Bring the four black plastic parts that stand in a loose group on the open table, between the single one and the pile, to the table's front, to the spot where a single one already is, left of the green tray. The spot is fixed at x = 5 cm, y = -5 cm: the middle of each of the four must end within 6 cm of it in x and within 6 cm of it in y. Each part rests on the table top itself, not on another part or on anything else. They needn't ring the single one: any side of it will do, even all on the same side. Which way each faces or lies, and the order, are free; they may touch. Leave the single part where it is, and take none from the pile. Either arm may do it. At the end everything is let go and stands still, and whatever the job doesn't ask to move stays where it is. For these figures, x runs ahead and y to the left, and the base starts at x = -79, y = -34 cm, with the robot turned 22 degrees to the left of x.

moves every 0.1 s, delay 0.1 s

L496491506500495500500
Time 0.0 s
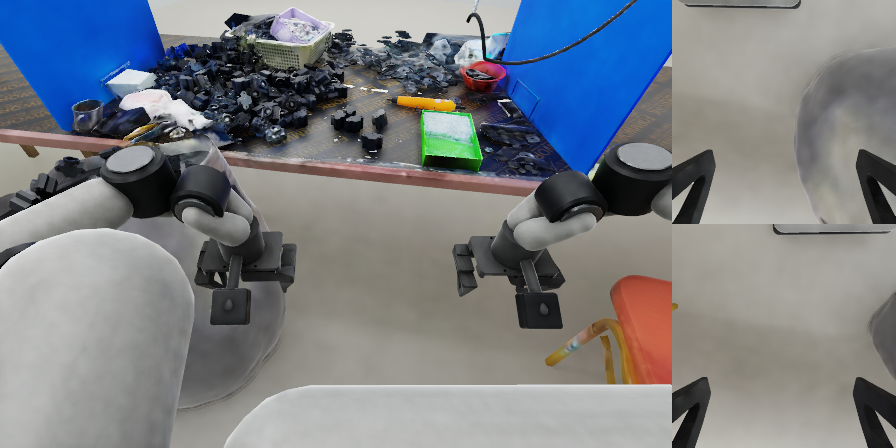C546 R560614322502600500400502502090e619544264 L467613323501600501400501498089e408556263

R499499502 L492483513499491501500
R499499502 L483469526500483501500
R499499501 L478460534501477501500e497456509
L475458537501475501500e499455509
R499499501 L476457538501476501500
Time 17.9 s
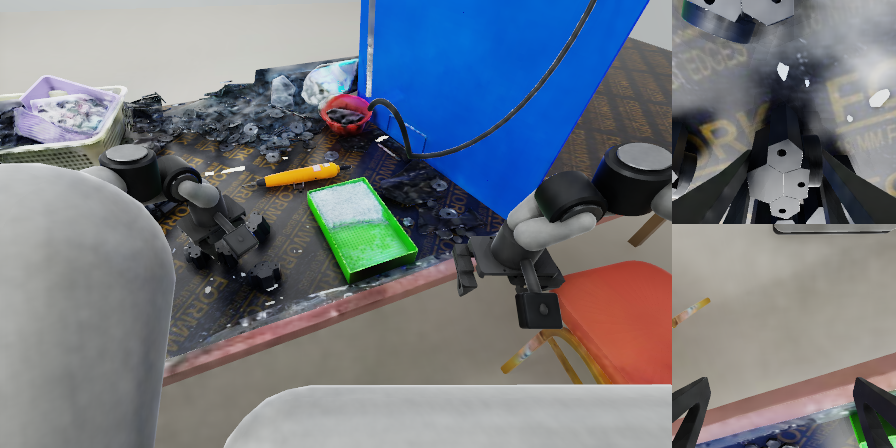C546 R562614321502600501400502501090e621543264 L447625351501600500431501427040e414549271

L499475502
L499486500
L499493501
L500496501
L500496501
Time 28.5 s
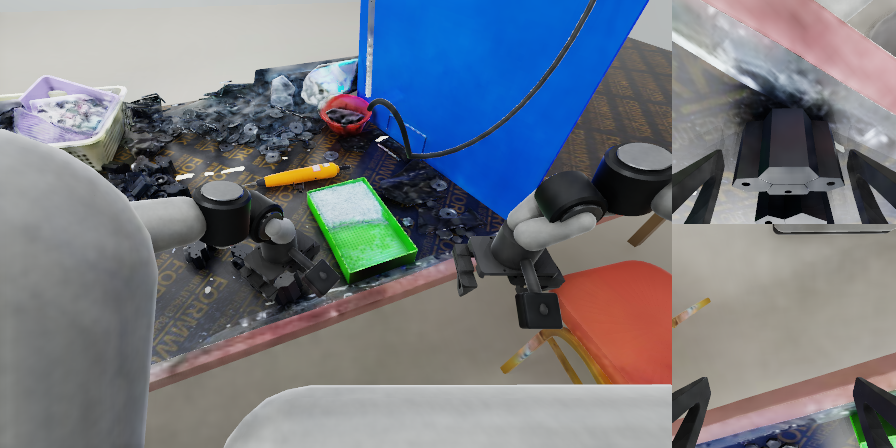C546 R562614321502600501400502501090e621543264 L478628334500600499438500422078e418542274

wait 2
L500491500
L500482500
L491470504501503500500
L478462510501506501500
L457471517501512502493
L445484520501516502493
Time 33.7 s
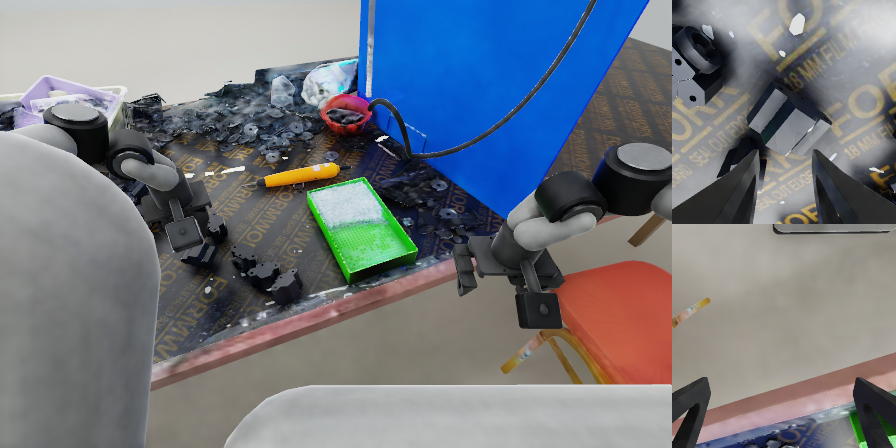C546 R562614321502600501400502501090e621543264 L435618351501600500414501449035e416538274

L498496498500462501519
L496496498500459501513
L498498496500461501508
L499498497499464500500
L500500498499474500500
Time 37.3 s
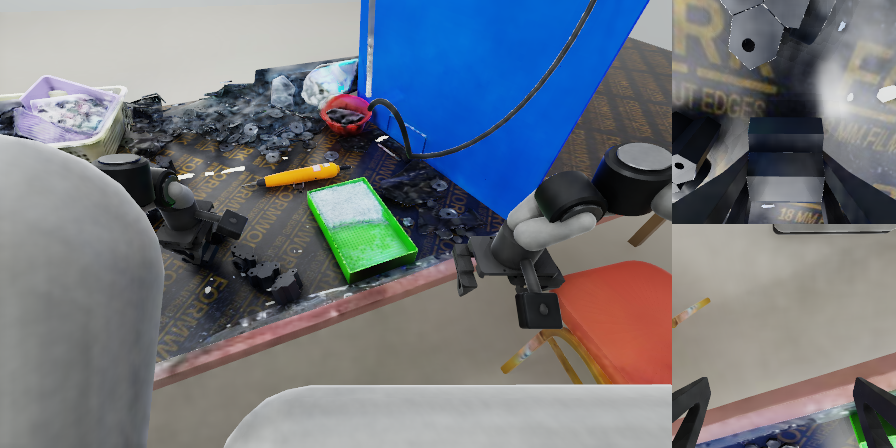C546 R562614321502600501400502501090e621543264 L434629351500600501486501401038e415539271

L499501498
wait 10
L503492499
L505483500500501500490
L518469503501505500490
L526455508503507501490
L541456512504509500490
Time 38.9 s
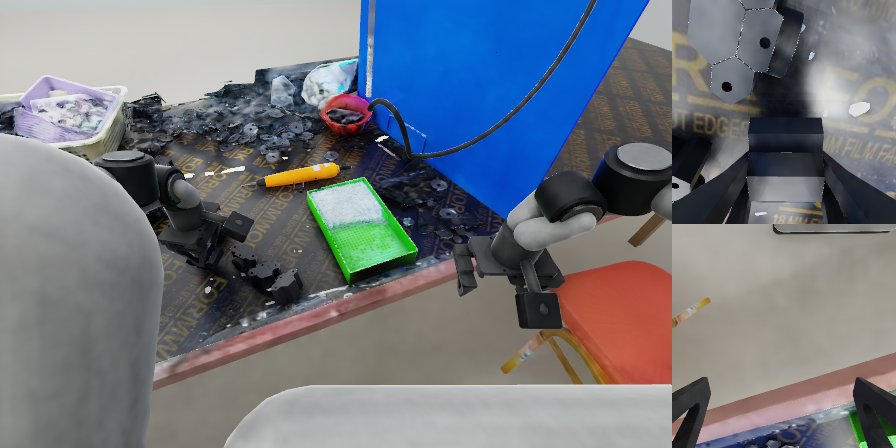C546 R562614321502600501400502501090e621543264 L440625348501600497481497402038e415538271

L548466512504511500490
L553483509502513500490
L561491508502514500490
L557499510503513500490
L552504511503512499490
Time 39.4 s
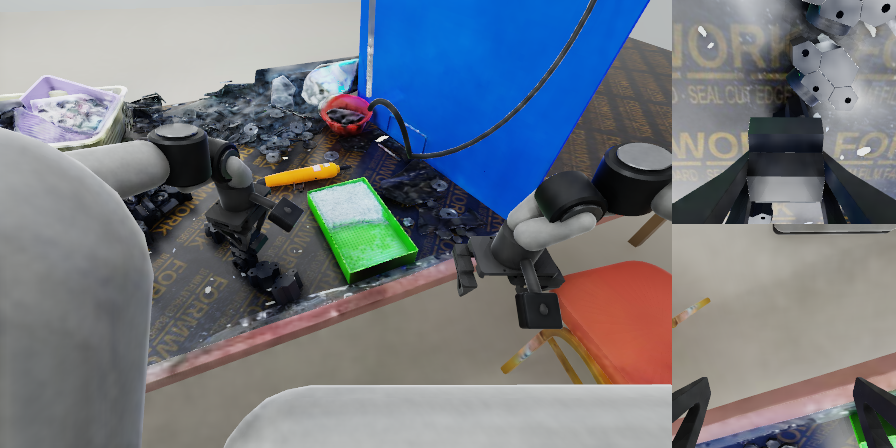C546 R562614321502600501400502501090e621543264 L463617350500600498461498408038e418539276

L538513509503508499490
L525520508502505500490
L512522505
L506519506
L503509507503500499490
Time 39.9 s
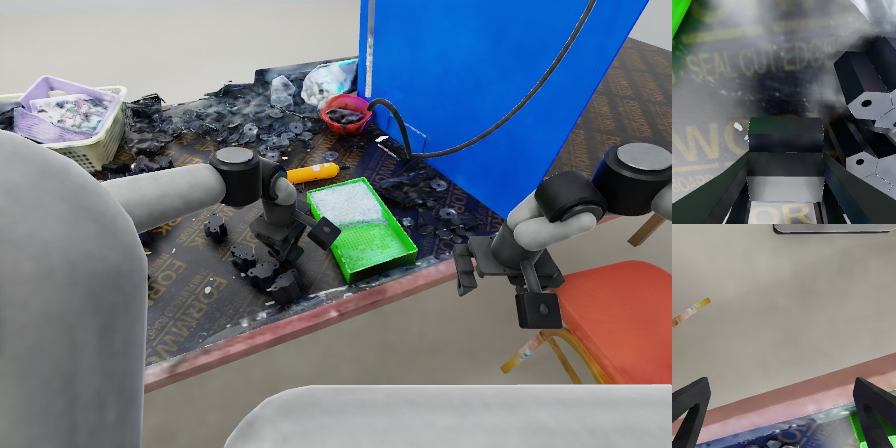C546 R562614321502600501400502501090e621543264 L477628351499600498452498413038e424548283

L502503507503500499490
L501502505502500499507
L500502504
L500501503501500500514
L500501503501500500511
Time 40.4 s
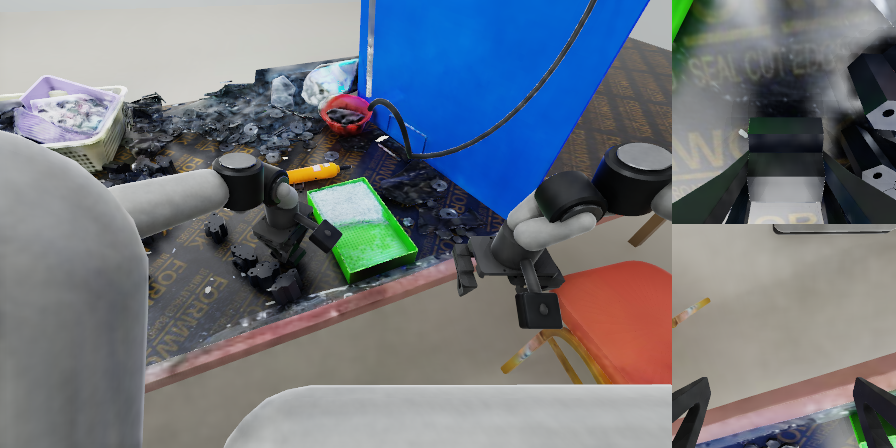C546 R562614321502600501400502501090e621543264 L477629352500600499451499413042e425549284

L500499504502500500507
L501494507
L501495506
L500496504
L500496504
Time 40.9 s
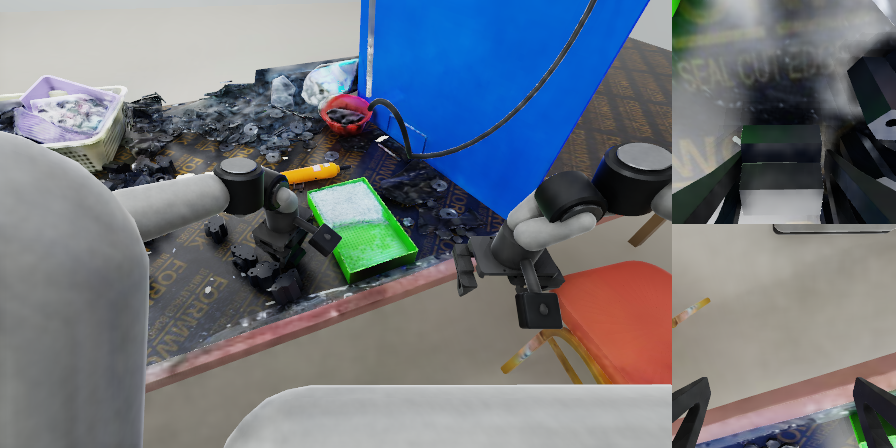C546 R562614321502600501400502501090e621543264 L477630352500600499451499413048e425550283

L500497503
hold
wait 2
L500491500
L500482500
L500470500
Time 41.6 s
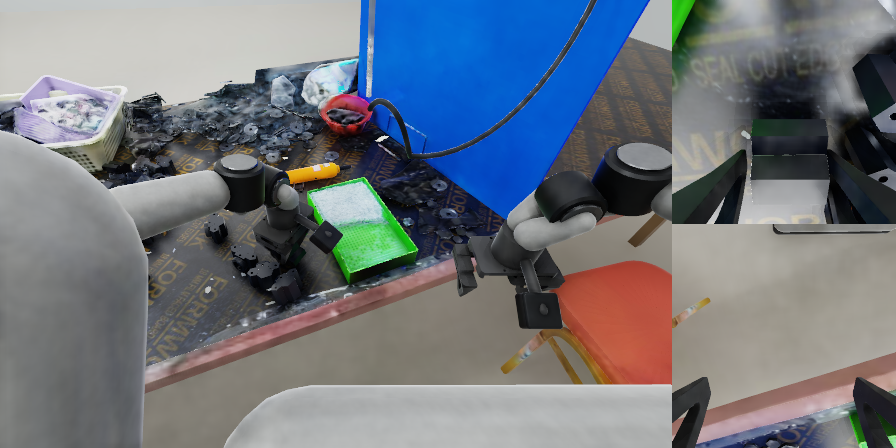C546 R562614321502600501400502501090e621543264 L479628353500600501450501413048e425549283

L496464499
L486472503499503500505
L479483506499508500505
L462496510498516501509
L451501514498523501506
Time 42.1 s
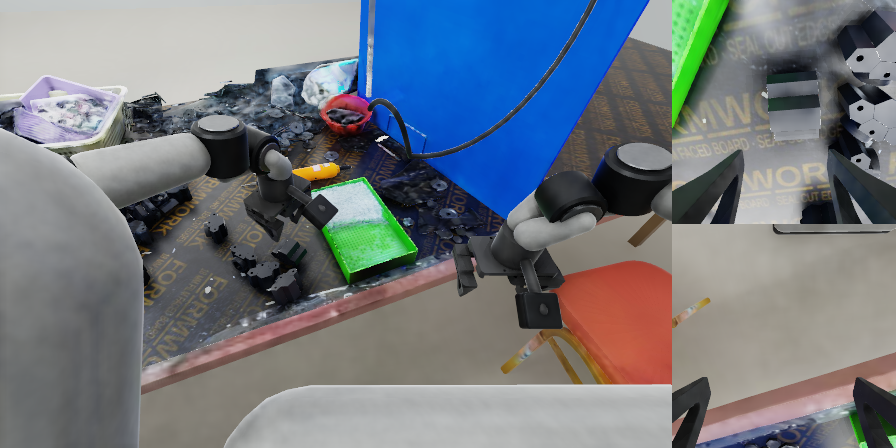C546 R562614321502600501400502501090e621543264 L475615356501600502441503419053e423542283

L440502519499526501509
L438504519499528501506
L443508518498527501500
L455509517498527499500
L473512512498521498500
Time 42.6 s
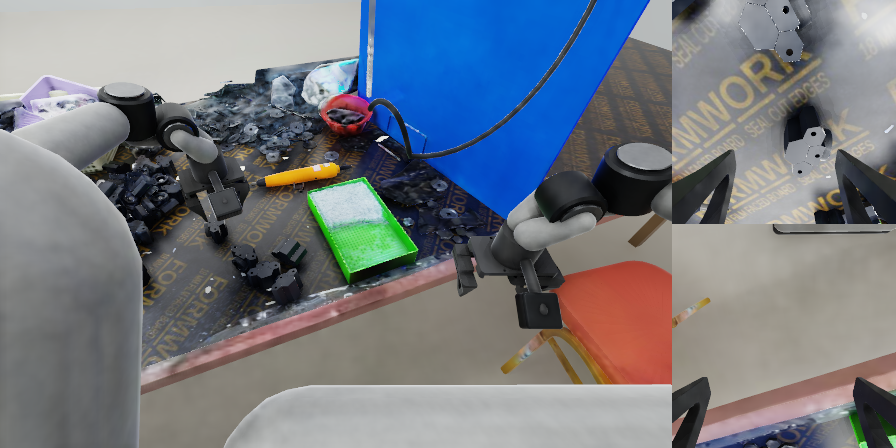C546 R562614321502600501400502501090e621543264 L443614366498600501411499455063e424543286

L484514506498514498500
L499510502499508498500
L505507499
L504505498
L501503498
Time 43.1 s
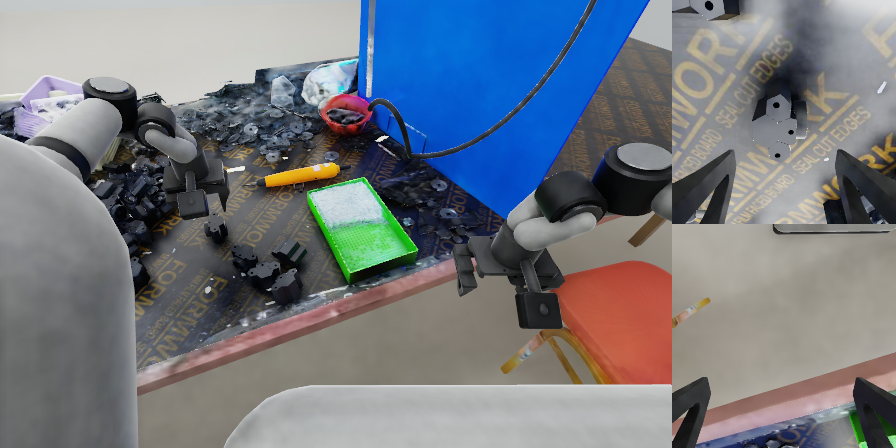C546 R562614321502600501400502501090e621543264 L437617369500600501404500471063e433548294

L501503497
L500503497
L500503498
hold
hold
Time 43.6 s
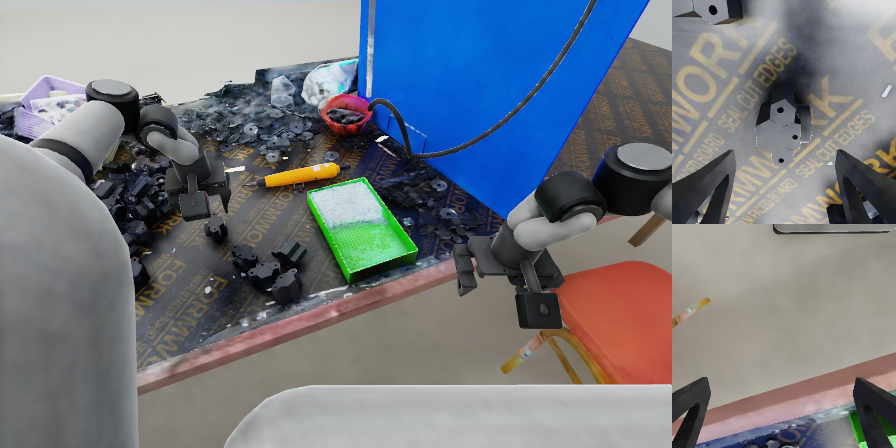C546 R562614321502600501400502501090e621543264 L437618369500600500404500471063e433549294

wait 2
L500504500
L501507501500499501500
L501515500
L502520501
L502522500
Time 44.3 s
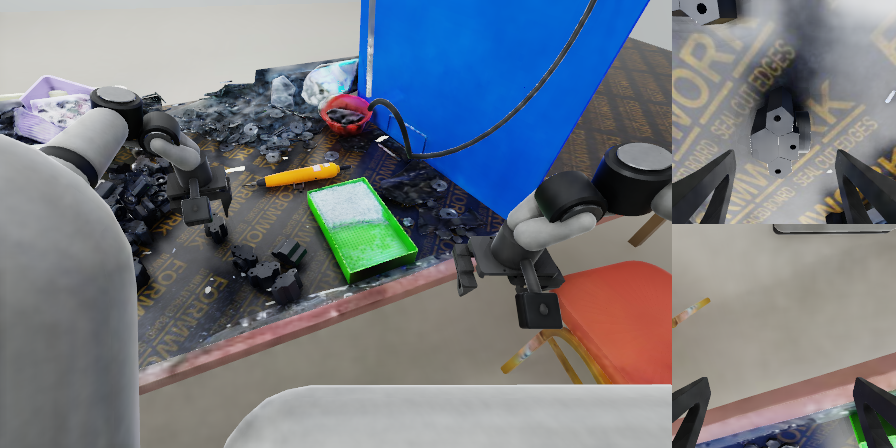C546 R562614321502600501400502501090e621543264 L436622369499600500405499470063e433551294

L503522499
L502517498
L503512498e504499503
L502505500e502495502
L498499502
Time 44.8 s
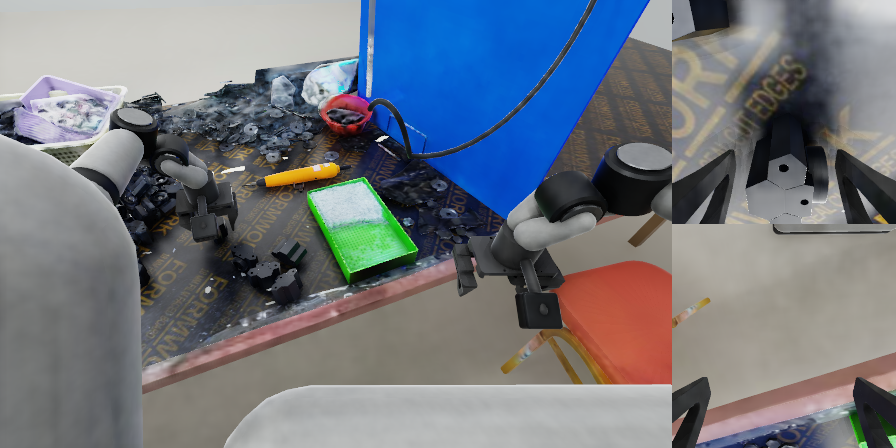C546 R562614321502600501400502501090e621543264 L438631368501600499404500471063e436556295

L497494505
L498496503
L498496503
L498497502
L499497502
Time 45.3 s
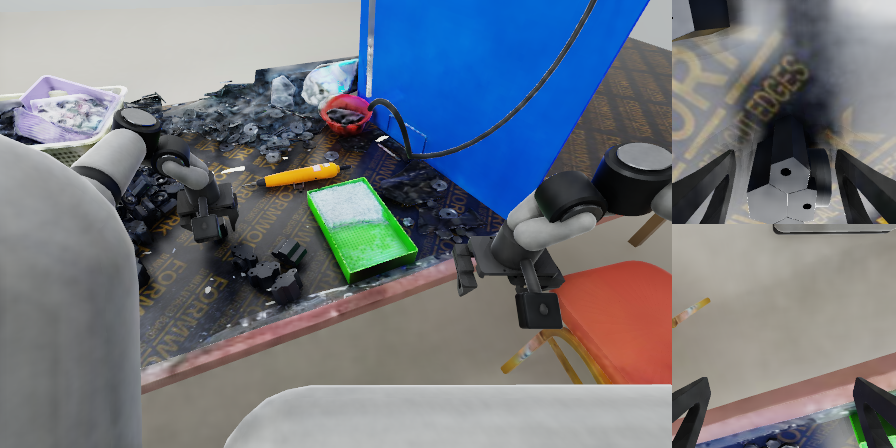C546 R562614321502600501400502501090e621543264 L438631368501600500404500471063e436556296

L499498501
hold
hold
hold
L499500499500500500486
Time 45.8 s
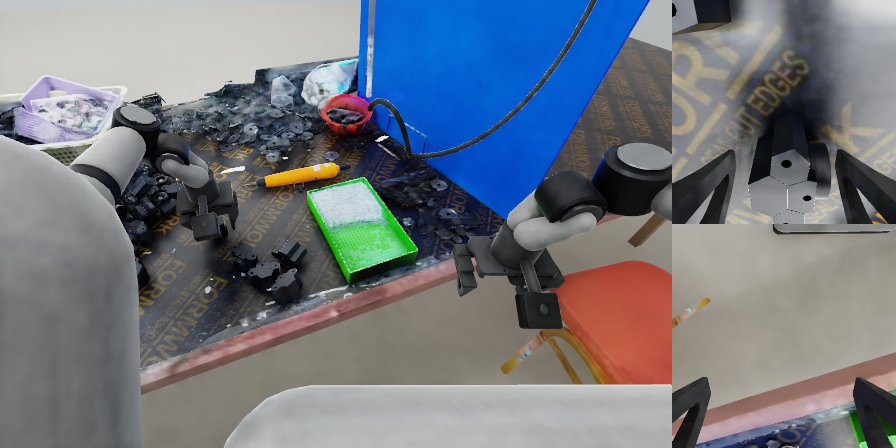C546 R562614321502600501400502501090e621543264 L438630369500600500404500471063e436555296

L497500499500501500486
L499501499500501500483
L501501499500500499492
L502501499500500499495
L502501499
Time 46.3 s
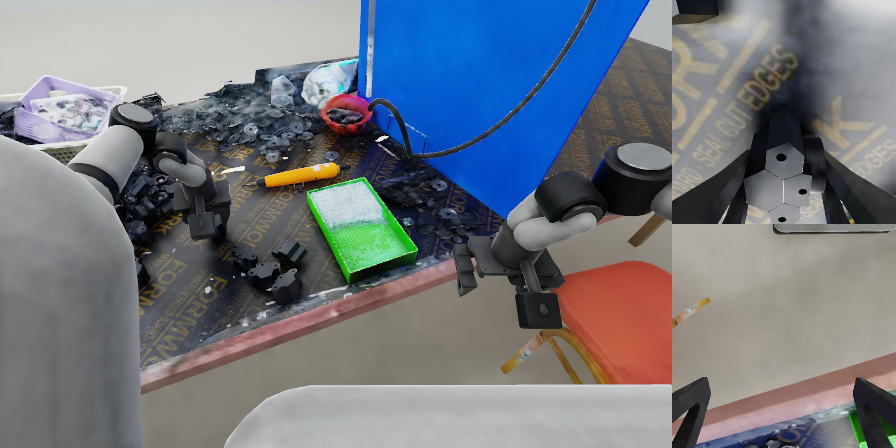C546 R562614321502600501400502501090e621543264 L436630369499600500404499471041e436555296

L503501499
L503501500
L502501500500500499482
L501501499500500499482
L499501499500500500483
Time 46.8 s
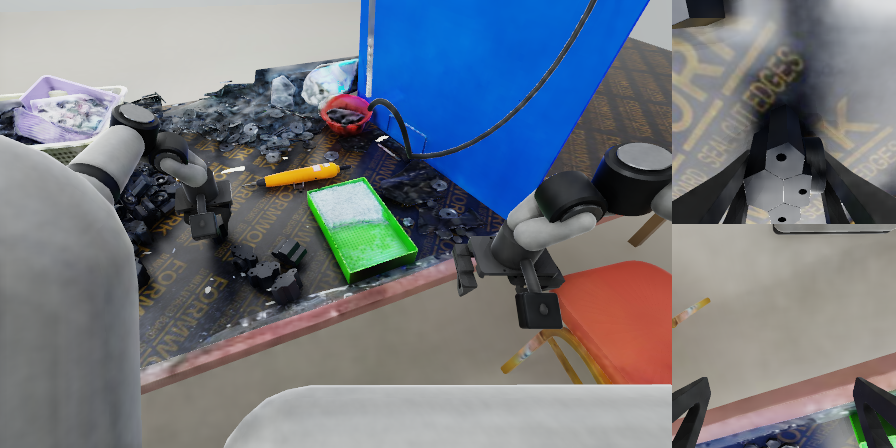C546 R562614321502600501400502501090e621543264 L437630369500600500404500472040e436555296

L500501499499500500483
L501501499499500500483
L498500499
hold
L500494500
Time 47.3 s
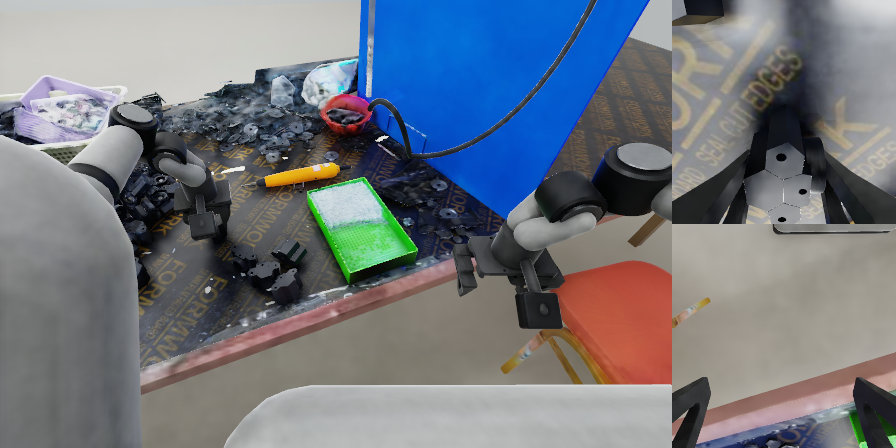C546 R562614321502600501400502501090e621543264 L437630369500600500404500471040e436554296

L500490500e496485500
L500479500e493477498
L497466504
L493464506503498500490
L495470507503499501490
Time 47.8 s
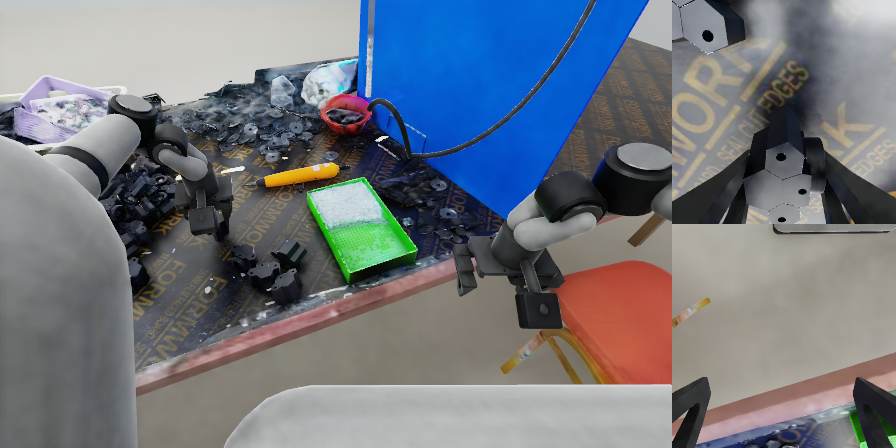C546 R562614321502600501400502501090e621543264 L439622368502600499404501472040e435548296

L497485503
L498494503
L498497502
L499497502
L500497502
L500497502
L499497502
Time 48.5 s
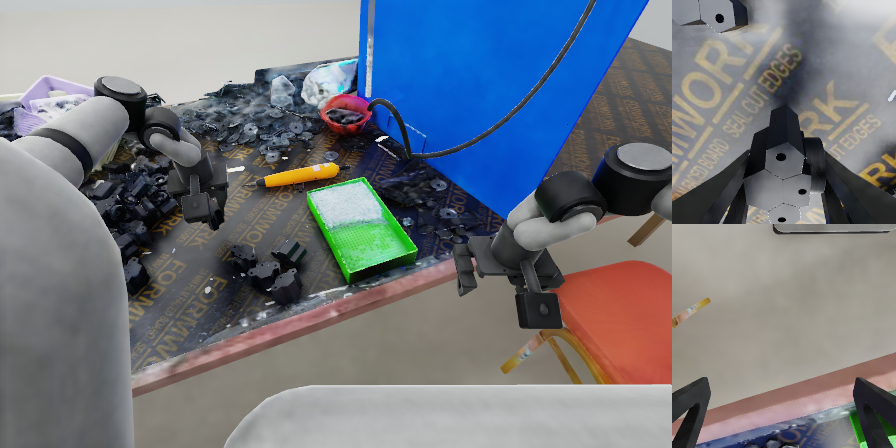C546 R562614321502600501400502501090e621543264 L438619368501600500404500472040e433545295

L500497502
L500498501
hold
hold
hold
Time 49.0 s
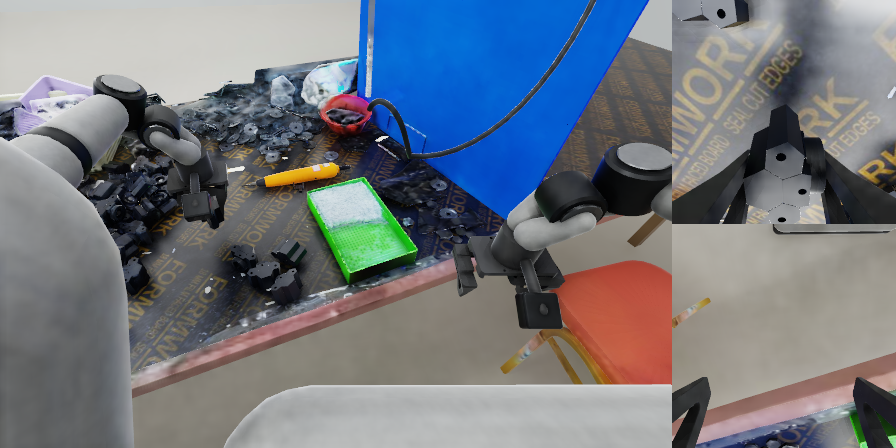C546 R562614321502600501400502501090e621543264 L438618369500600500404500472040e433544294

hold
L503494493500501499490
L507488486500502499490
L512488473500505500490
L515491463501507501490
L520498452500509501490
L522500447500509500490
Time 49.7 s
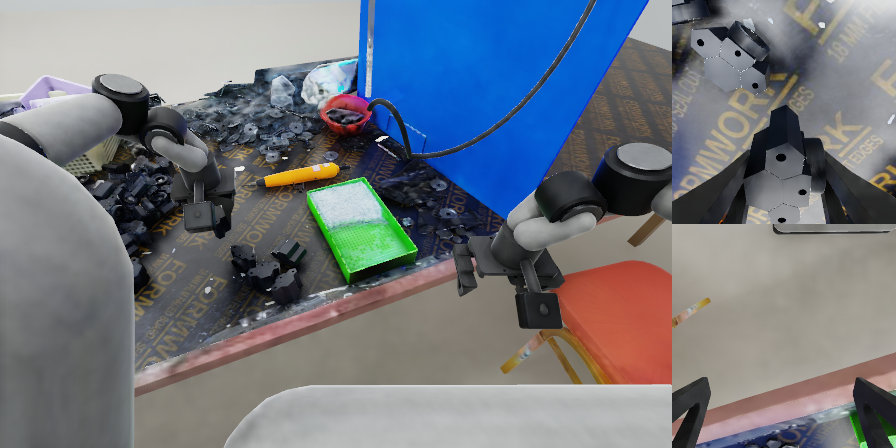C546 R562614321502600501400502501090e621543264 L446614357500600501402500481040e424538284

L523501446499509500490
L523502447499508499490
L520502456499507499490
L516503464500506500490
L507511479500503500490
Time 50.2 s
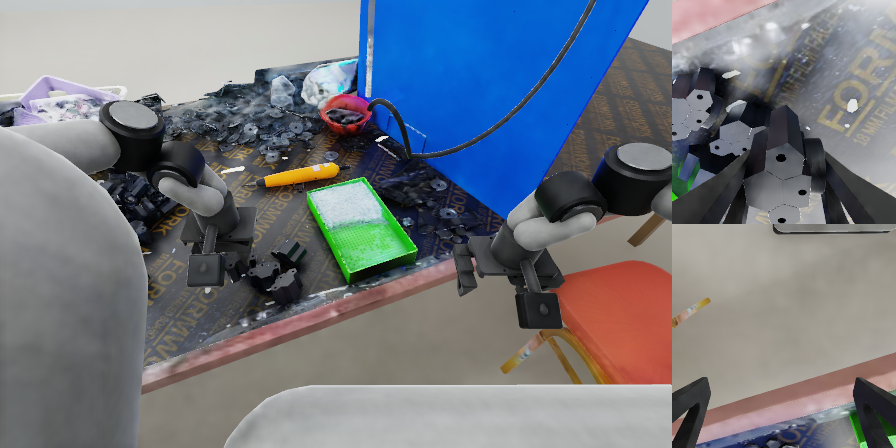C546 R562614321502600501400502501090e621543264 L459614332500600501400500497040e416530270

L504517489
L501526495
L502530496
L501530496
L504528497e500523504
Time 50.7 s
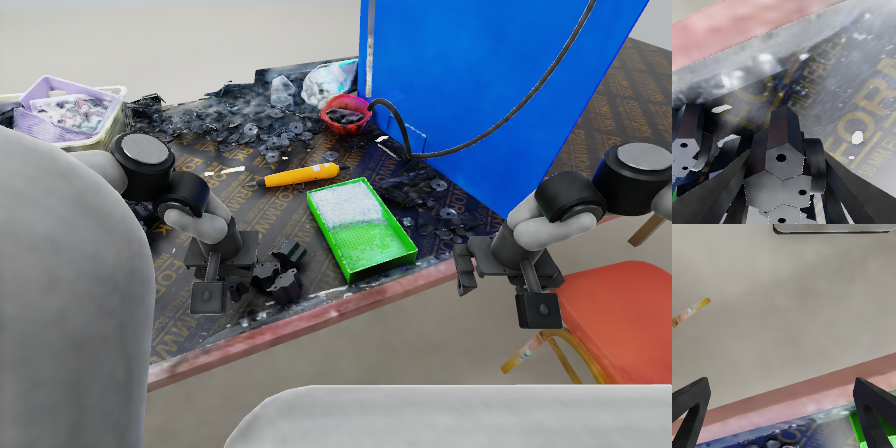C546 R562614321502600501400502501090e621543264 L458622329499600501400499497040e415532269

L504520498e500518503
L503514497
L503507498499502500507
L501504499
L502503498500501499519
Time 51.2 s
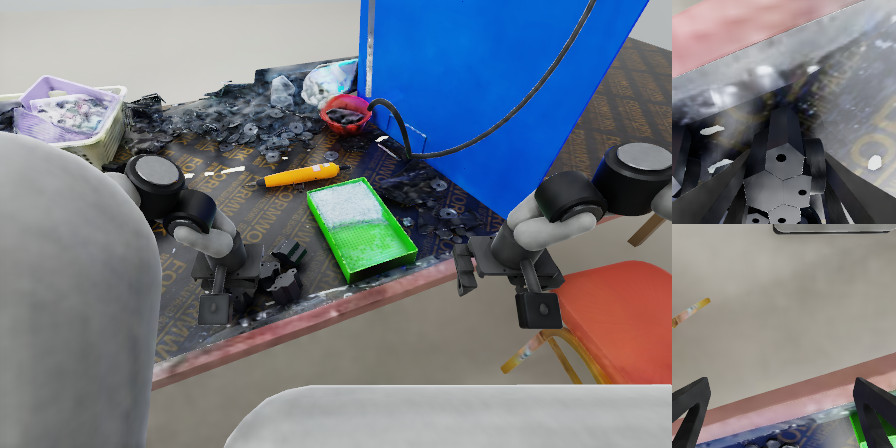C546 R562614321502600501400502501090e621543264 L459629329500600501400500497040e415538270

L501502497500501499519
L502503497499501499513
L503502497
L501502498
hold
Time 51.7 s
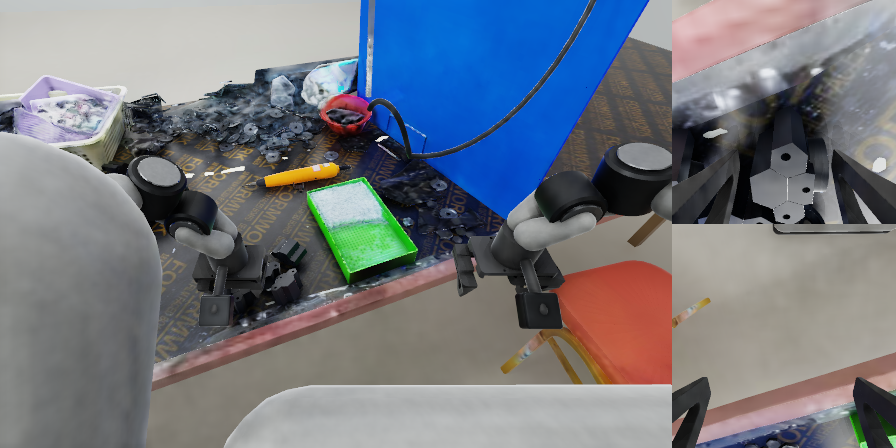C546 R562614321502600501400502501090e621543264 L459629329500600500400500498058e415538270

hold
hold
hold
L500493500
L500486500
L501471501
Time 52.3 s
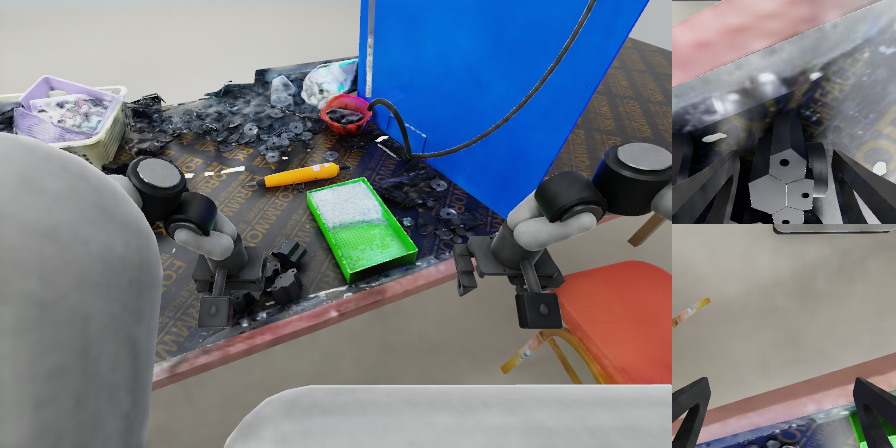C546 R562614321502600501400502501090e621543264 L459629328501600500400501498058e415537270

L501459504
L503450509501500502511
L506447513501500502511
L512448517502500501517
L513451520502500501512
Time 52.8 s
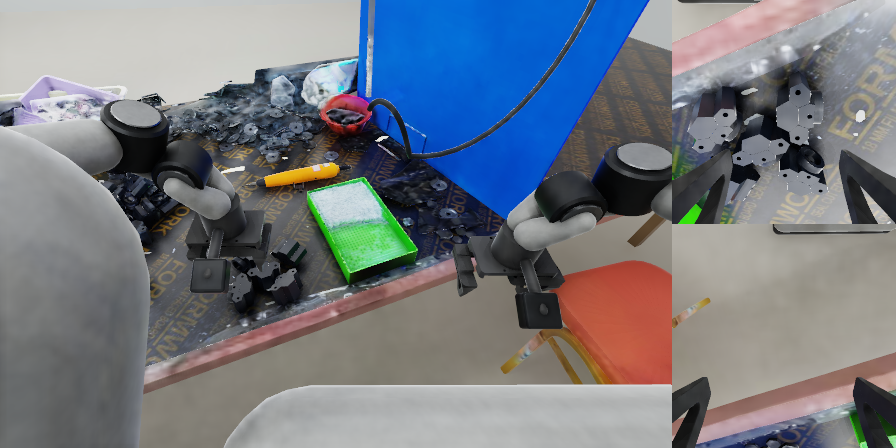C546 R562614321502600501400502501090e621543264 L462609331501600499400501498070e415528270

L515462519501500500518
L515468520501501500512
L512483514501501501507
L510492511
L505497505
